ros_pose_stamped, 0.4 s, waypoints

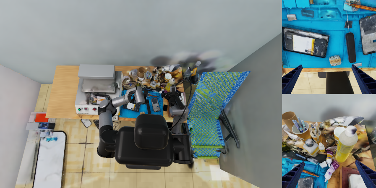R 442 -215 241, 81 13 -57, 16 -99 0, 103. L 324 48 161, 5 0 -100, -2 -100 0, 103. Camera 64 14 1288, 30 2 -95, 4 -100 -1
right_pose: {position: {x: 0.4423, y: -0.2155, z: 0.2409}, orientation: {x: -0.883, y: -0.071, z: -0.462, w: 0.038}}
right_gripper: {position: 0.1034}
left_pose: {position: {x: 0.3236, y: 0.0478, z: 0.1613}, orientation: {x: 1.000, y: -0.011, z: 0.026, w: 0.002}}
left_gripper: {position: 0.1034}

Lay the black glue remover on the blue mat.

left_pose: {position: {x: 0.3270, y: -0.0410, z: 0.0490}, orientation: {x: 0.995, y: 0.098, z: -0.002, w: -0.002}}
left_gripper: {position: 0.0597}
